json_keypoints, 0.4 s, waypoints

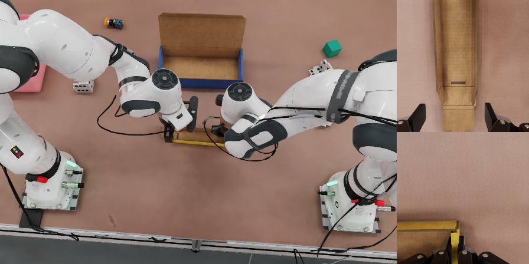R 172 -93 21, 0 -1 -100, -1 -100 1, 10. L 177 119 54, 0 0 -100, -100 2 0, 75. Camera -302 3 1166, 39 1 -92, 7 -100 2
{"right": {"points": [171.6, -92.1, 140.9, 171.7, -78.4, 20.8, 171.4, -108.1, 21.1]}, "left": {"points": [176.6, 119.3, 174.4, 129.4, 119.6, 54.3, 224.2, 118.0, 54.5]}}

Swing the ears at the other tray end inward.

{"right": {"points": [172.2, -90.4, 140.5, 172.1, -81.4, 20.4, 171.9, -101.4, 20.6]}, "left": {"points": [176.0, 120.1, 174.8, 128.8, 120.6, 54.7, 223.9, 118.8, 55.0]}}
